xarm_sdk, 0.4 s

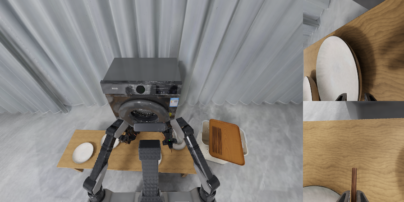R 276 -164 363, -35 -18 -92, -10 98 -15, 3. L 344 289 352, 11 70 -70, -12 -69 -71, 17. Camera -90 -29 1393, 66 2 -75, 0 -100 -3
right.set_servo_cartesian([275.9, -163.6, 362.7, -170.6, -21.1, -177.5])
right.set_gripper_position(31)
left.set_servo_cartesian([343.9, 288.8, 352.4, -134.8, 0.6, -9.6])
left.set_gripper_position(158)

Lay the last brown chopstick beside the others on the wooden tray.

right.set_servo_cartesian([296.9, -149.6, 415.9, -171.6, -19.7, -177.1])
right.set_gripper_position(0)
left.set_servo_cartesian([344.2, 267.6, 405.2, -135.3, -0.1, -10.3])
left.set_gripper_position(387)
